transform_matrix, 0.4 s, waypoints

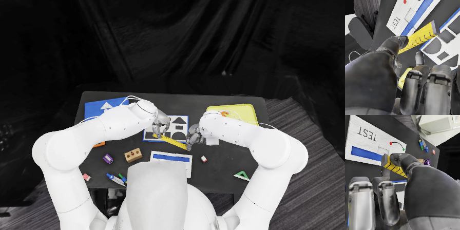R 364 -105 170, -67 36 -65, -65 15 74, 9, tips -40 -87 194, -39 -102 193, -22 -77 99, -3 -78 93, 16 -85 82. L 422 20 218, -36 5 -93, 86 -38 -35, 28, tips -48 74 197, -49 110 196, -28 75 100, -8 77 94, 9 86 86. Camera 78 -28 1154, 43 -1 -90, -1 -100 0
right matrix: -0.367 -0.650 -0.665 0.364 -0.920 0.149 0.361 -0.105 -0.136 0.745 -0.653 0.170; gripper: 0.009; thumb: -0.040 -0.087 0.194; index: -0.039 -0.102 0.193; middle: -0.022 -0.077 0.099; ring: -0.003 -0.078 0.093; little: 0.016 -0.085 0.082
left matrix: 0.367 0.859 -0.357 0.422 0.926 -0.375 0.048 0.020 -0.093 -0.348 -0.933 0.218; gripper: 0.028; thumb: -0.048 0.074 0.197; index: -0.049 0.110 0.196; middle: -0.028 0.075 0.100; ring: -0.008 0.077 0.094; little: 0.009 0.086 0.086

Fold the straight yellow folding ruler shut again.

right matrix: -0.281 -0.766 -0.578 0.370 -0.957 0.178 0.230 -0.109 -0.074 0.618 -0.783 0.193; gripper: 0.000
left matrix: 0.281 0.832 -0.479 0.431 0.960 -0.249 0.131 0.035 -0.011 -0.497 -0.868 0.236; gripper: 0.027; thumb: -0.048 0.073 0.197; index: -0.049 0.109 0.196
